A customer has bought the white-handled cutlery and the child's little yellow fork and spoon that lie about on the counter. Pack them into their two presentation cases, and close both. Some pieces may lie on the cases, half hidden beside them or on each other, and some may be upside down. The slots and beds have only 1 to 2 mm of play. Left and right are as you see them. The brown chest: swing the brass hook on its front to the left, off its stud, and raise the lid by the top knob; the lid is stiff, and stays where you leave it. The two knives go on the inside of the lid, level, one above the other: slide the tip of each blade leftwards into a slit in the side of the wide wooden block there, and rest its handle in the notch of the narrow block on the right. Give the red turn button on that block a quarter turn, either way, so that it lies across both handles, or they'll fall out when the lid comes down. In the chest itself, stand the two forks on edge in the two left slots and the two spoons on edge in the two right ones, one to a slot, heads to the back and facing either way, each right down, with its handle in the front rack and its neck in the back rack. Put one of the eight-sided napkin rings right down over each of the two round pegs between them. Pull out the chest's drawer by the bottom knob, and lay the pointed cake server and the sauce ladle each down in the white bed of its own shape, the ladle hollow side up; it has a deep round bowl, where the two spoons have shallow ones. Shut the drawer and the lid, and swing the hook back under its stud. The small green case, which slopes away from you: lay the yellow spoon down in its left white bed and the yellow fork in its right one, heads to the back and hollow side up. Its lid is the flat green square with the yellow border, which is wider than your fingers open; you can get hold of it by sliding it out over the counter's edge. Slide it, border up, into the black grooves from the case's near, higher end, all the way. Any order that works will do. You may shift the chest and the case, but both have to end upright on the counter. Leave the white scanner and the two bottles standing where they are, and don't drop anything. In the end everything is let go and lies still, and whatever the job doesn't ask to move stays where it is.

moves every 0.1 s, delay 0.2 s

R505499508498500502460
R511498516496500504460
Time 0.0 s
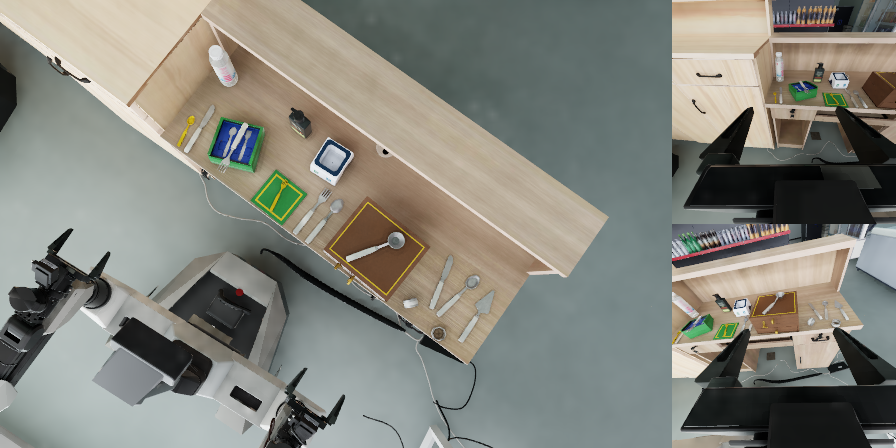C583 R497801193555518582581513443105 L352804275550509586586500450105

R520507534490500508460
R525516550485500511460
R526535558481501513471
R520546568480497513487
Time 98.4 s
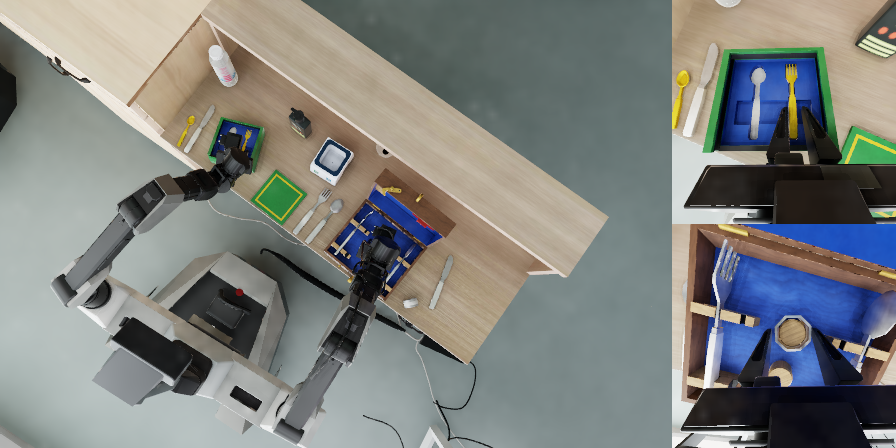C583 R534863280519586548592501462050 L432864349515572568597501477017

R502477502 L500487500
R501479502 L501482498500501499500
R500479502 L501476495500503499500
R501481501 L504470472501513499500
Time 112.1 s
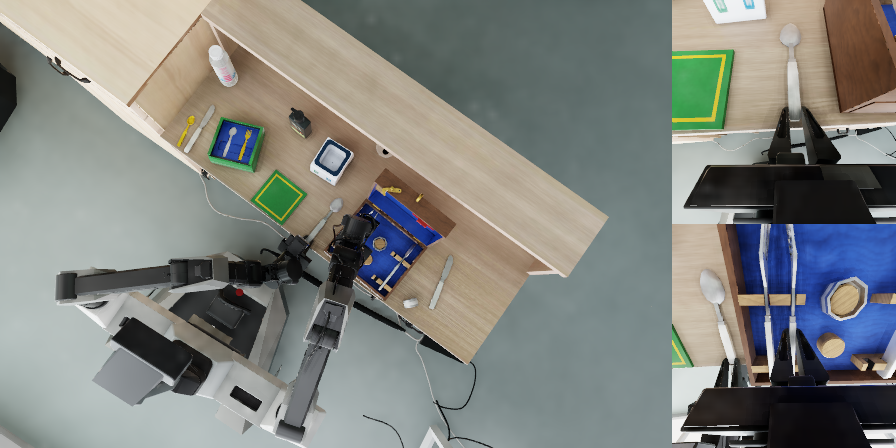C583 R518861281520595525579499439007 L482873284550556566579503438016

L502486498
L502492498
L502496497
L502496497
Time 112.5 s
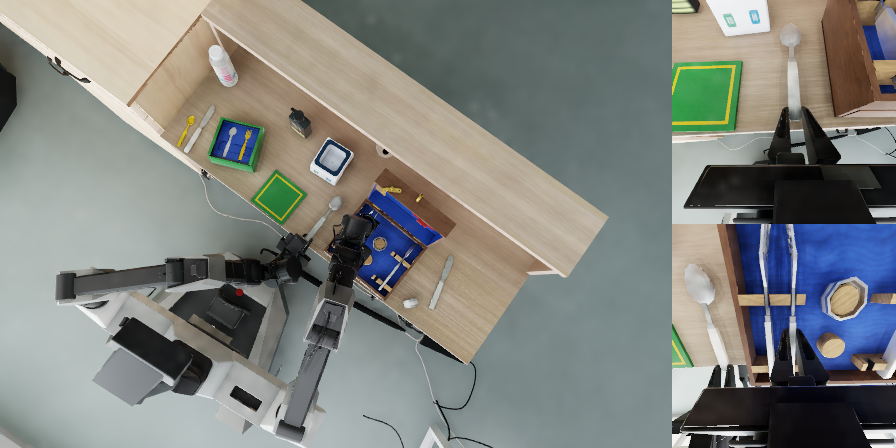C583 R518861281520595525579499439007 L482868285550556566579502438016

L502496498
L502496498
L502496498
L501496498
L501497498
L501498499
hold
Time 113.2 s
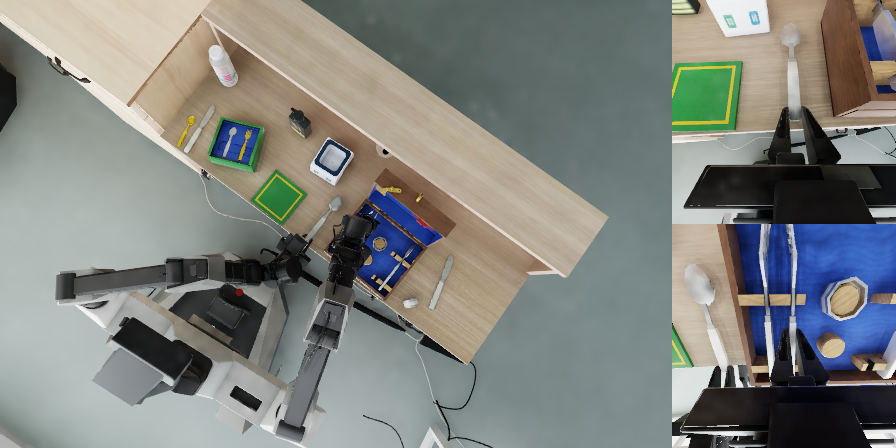C583 R518861281521595525579499439007 L482867284550556566579502438016

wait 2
R500500500499500500514
R500500500499501500512
R500500500500501500508
R501496502
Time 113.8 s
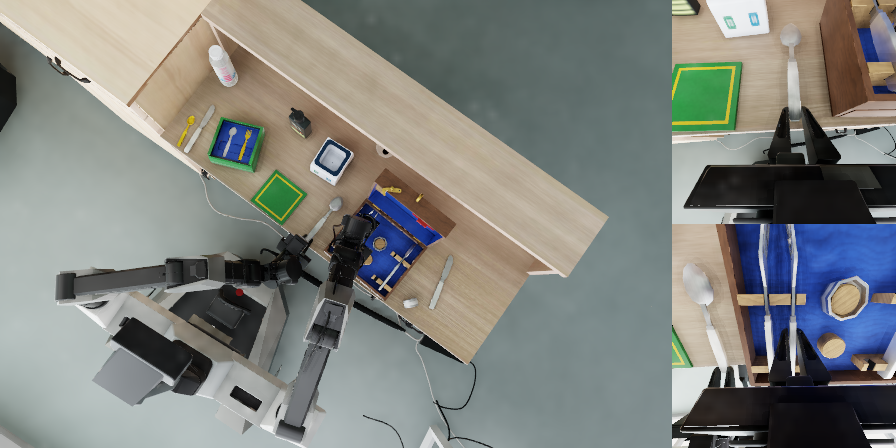C583 R518862281520595524579498439013 L483867284551556566579502438016

R501496501
R501497500
R499488501
R497478501
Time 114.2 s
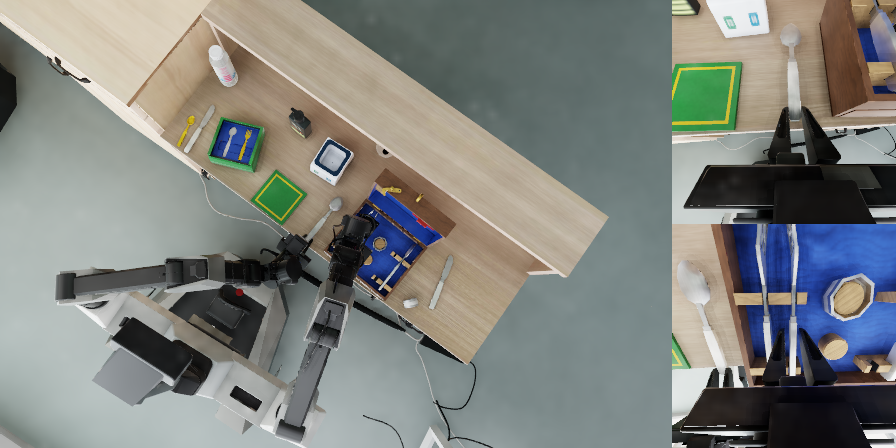C583 R518862281520595524579498439017 L483867284551556566579502438016

R498475503
R499478503
R499482501
R499483500
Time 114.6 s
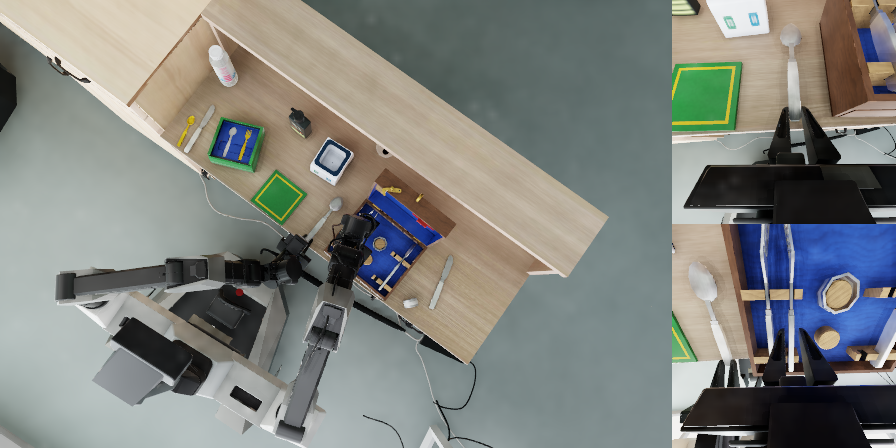C583 R517856280520595523579498439017 L483867284551556566579502438016

R500484501
R500485502
R498483502506501504510 L505492500495500494490
R495480502512502508510 L510483500491501488490
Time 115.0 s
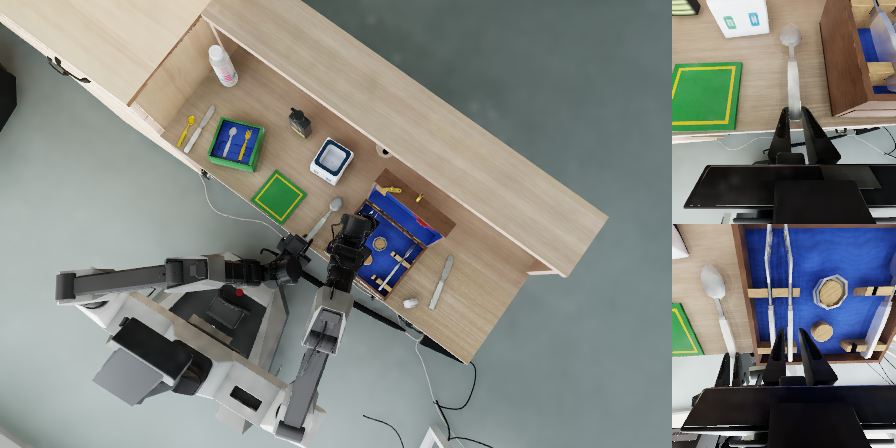C583 R517851280520595523579498439017 L483867284551556566579502438016

R490466500520503516505 L519465499484503477490
R487454500527504521500 L525452499478504469490
R491451499525504518500 L525447501477504468490
R492457497521503515500 L524447501477504469490
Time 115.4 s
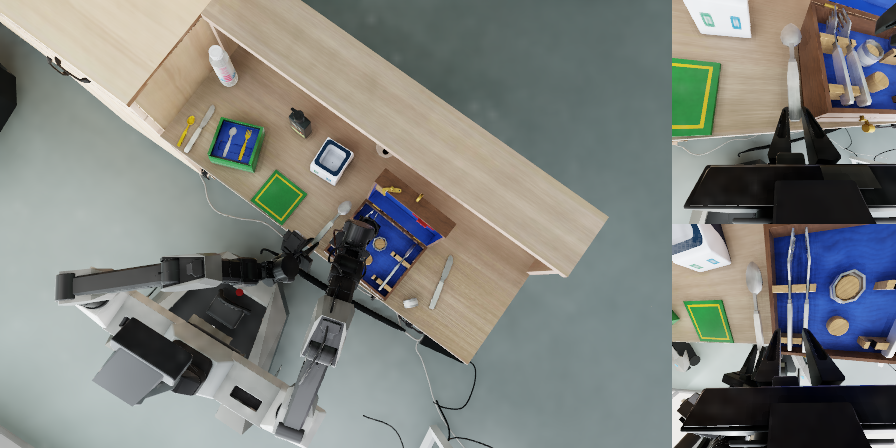C583 R511842282499589545573532440027 L491856280570550550570464439016

R495471498515503510500 L520458500481503474490
R498482497509502506500 L517466501485502478490
R499490498504501503500 L511478501490502486490
R501495499 L506485503495501491490
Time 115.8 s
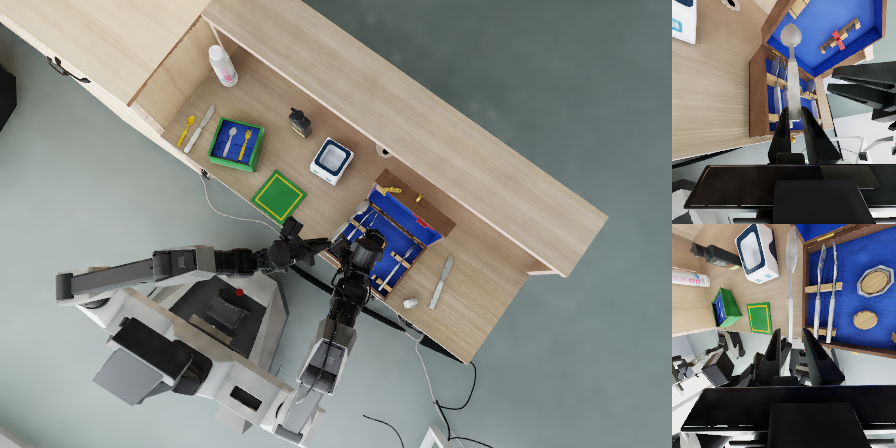C583 R508830281486576563564556447027 L500838279589531534545424453016

R501497500 L502494504498500496490
R501498500 L500498504
L500500504
L500501504
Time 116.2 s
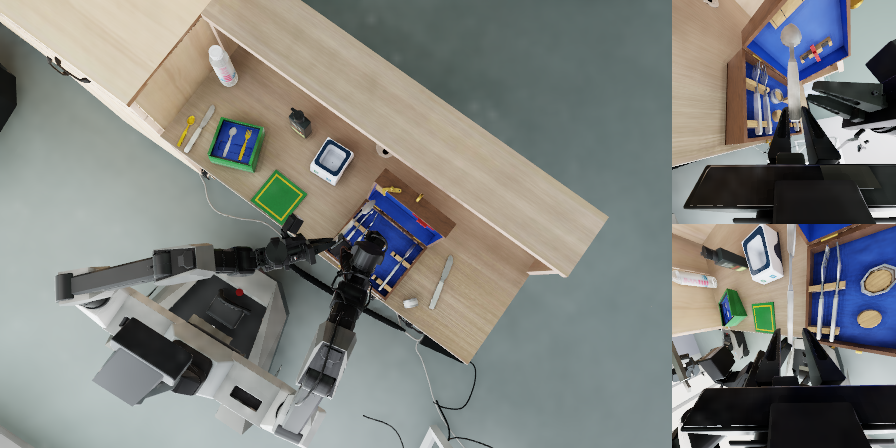C583 R508830281486576564563557447027 L501834279591525532538419456016

L500500503
L499501503
L500500502
L500501501
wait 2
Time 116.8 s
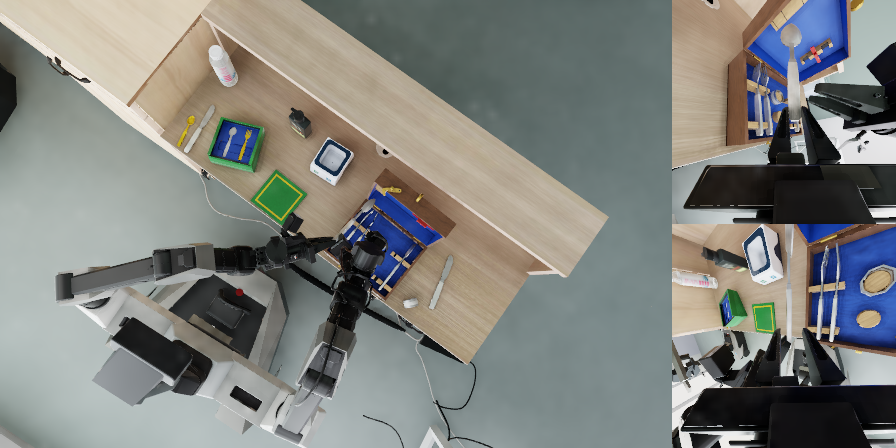C583 R508829281486575564563557447027 L501834280591525532538419456016

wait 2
R498507507
R497514513500499500500
R496518516
R495523515
R496519512
R497515509
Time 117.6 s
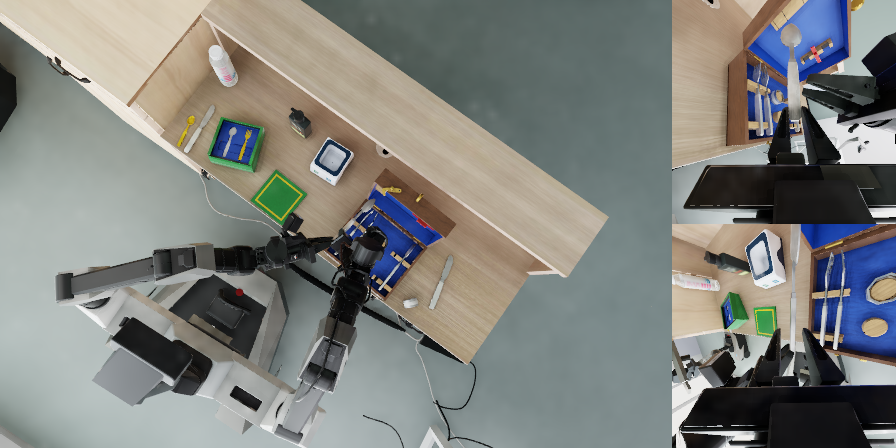C583 R508832286486574565563557448027 L501834280591525532538419456016

R497510505
R498505502
R498503501500500499473
R499502501500500499473
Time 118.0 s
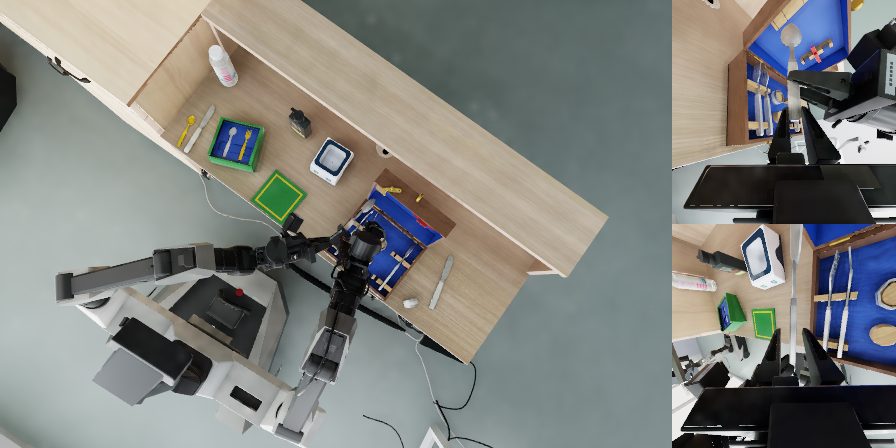C583 R507836288486575565563557448027 L501834280591525532538419456016

R498502500500499500487
R497502500500499500494
R498502501500499500494
R498502500499499500494
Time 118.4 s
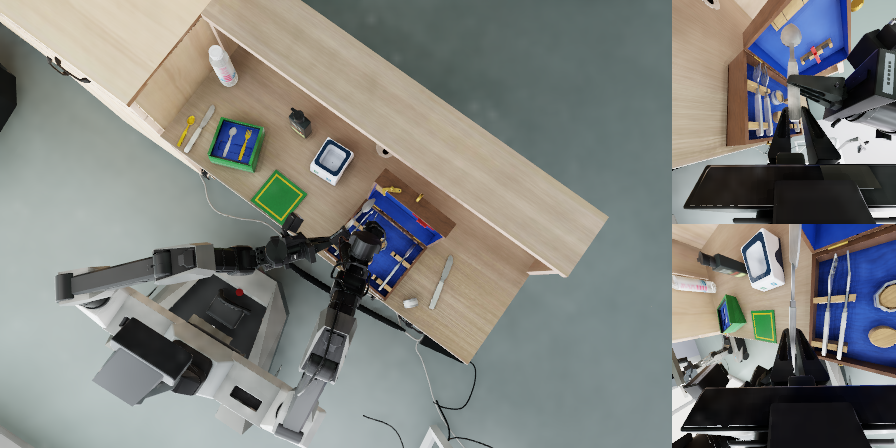C583 R508835288487574566564557448007 L501834280591525532538419456016

R498501500
R498502500
R498501500
R498501500
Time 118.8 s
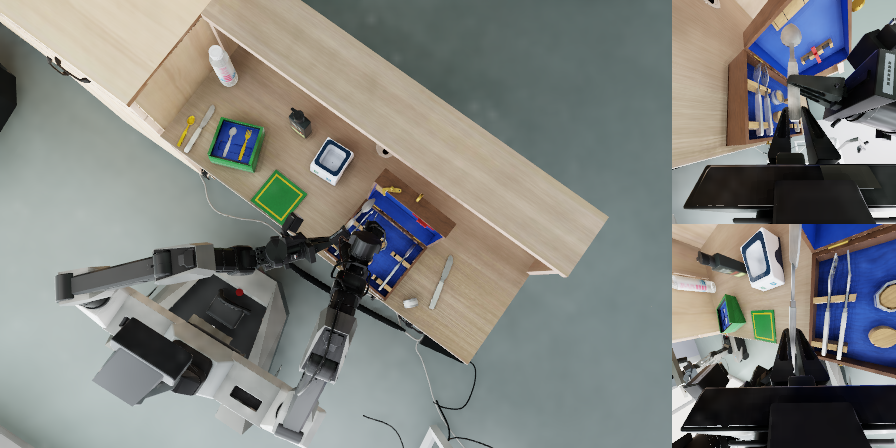C583 R508836288487575565564557448007 L501834280591525532538418456016

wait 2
L500500500500500500516
L500500500500500500516
L500500500500500500512
R505499500
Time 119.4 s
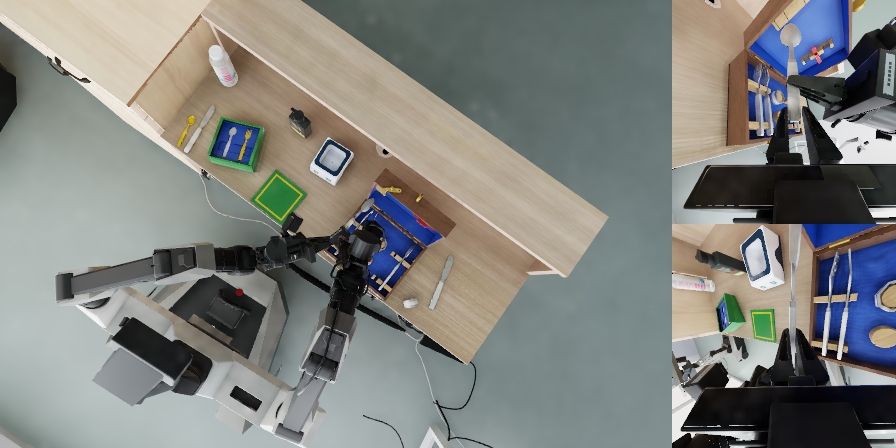C583 R506836288485575564564556448007 L501834280591525532538418456029

R505499500
R504499500
R504499500
R502499500 L491497496
